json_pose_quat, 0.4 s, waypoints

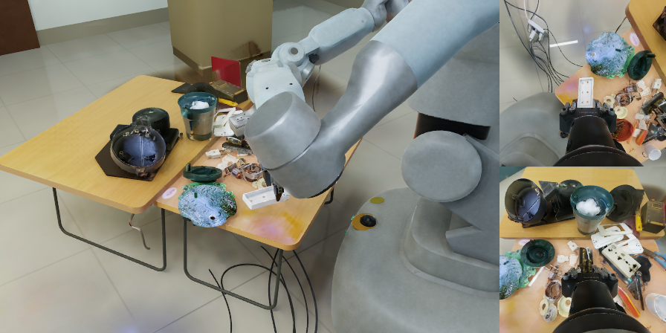R 520 -106 45, 42 -1 -91, 0 -100 1, 28. L 340 109 70, -1 -12 -99, 77 -63 7, 46. Camera 12 919 743, 36 -74 -57, -90 -44 0
{"right": {"position": [0.520, -0.106, 0.045], "rotation": [0.006, 0.977, 0.000, 0.214], "gripper": 0.028}, "left": {"position": [0.340, 0.109, 0.070], "rotation": [0.051, 0.903, 0.425, -0.029], "gripper": 0.046}}

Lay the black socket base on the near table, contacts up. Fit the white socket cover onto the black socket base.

{"right": {"position": [0.494, -0.097, 0.087], "rotation": [0.001, 0.977, 0.001, 0.215], "gripper": 0.010}, "left": {"position": [0.341, 0.107, 0.088], "rotation": [0.132, 0.909, 0.395, -0.020], "gripper": 0.032}}
